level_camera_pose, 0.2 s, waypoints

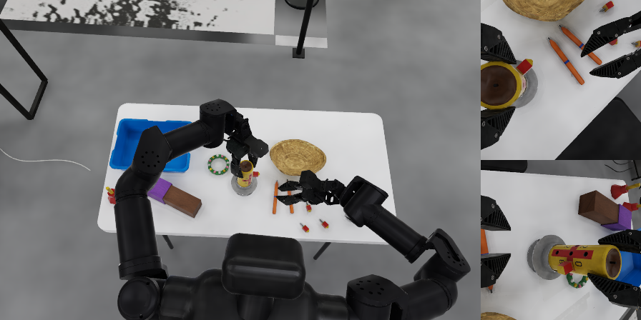R 170 1176 435, -67 72 20, 29 1 96, 30. L 37 1122 509, 17 97 -19, -73 -1 -69, 56. Camera 1298, 1 90 44, 100 -1 0
R543794359433572520529501596030 L509781377517597481427499431056

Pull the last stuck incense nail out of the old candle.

R536790366432572514520500598032 L509781377517597481428499431043
